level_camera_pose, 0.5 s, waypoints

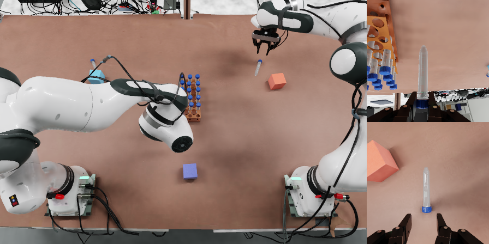R 411 962 751, 8 97 -23, -92 16 36, 42. L -82 872 438, -21 61 76, -98 -13 -17, 21. Camera 1045, -1 94 35, 100 1 0
R603741438508597477408516536042 L480718360479561576402487483021

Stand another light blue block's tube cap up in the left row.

R604744437493594466407505535042 L492711359492545589400496494000
